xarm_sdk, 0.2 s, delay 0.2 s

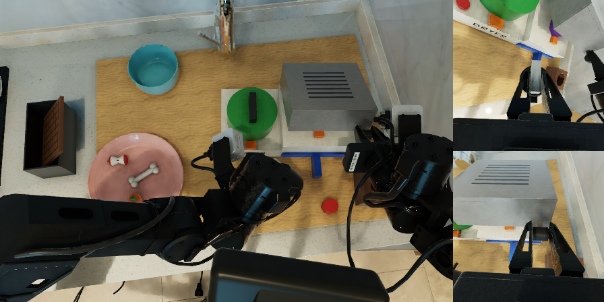R 438 -172 166, 82 10 -56, 12 -99 0, 20. L 350 -21 157, 64 -36 -68, 27 -72 64, 12. Camera 208 44 702, 30 4 -95, 13 -99 0
right.set_servo_cartesian([438.2, -171.7, 165.6, 179.8, -56.1, 7.2])
right.set_gripper_position(184)
left.set_servo_cartesian([349.8, -21.0, 157.5, 136.7, -21.1, 39.6])
left.set_gripper_position(109)

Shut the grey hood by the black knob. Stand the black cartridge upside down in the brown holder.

right.set_servo_cartesian([420.2, -172.6, 122.7, 180.2, -51.9, 7.2])
right.set_gripper_position(0)
left.set_servo_cartesian([355.7, -17.2, 169.0, 128.9, -9.2, 43.0])
left.set_gripper_position(0)
